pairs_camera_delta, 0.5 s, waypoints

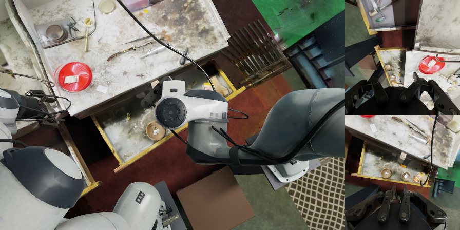R 9 -19 885, 4 -5 100, 69 -72 -7, 31. L -429 -15 910, 37 7 93, -48 -84 25, 88. Camera 1021, 0 -25 -97

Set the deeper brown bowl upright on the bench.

R: position x=-79 y=+64 z=+84 rotation rx=-4.9 ry=+0.4 rz=+0.3 grip=-1 | L: position x=-32 y=+64 z=-37 rotation rx=+1.5 ry=-0.3 rz=+0.7 grip=-1
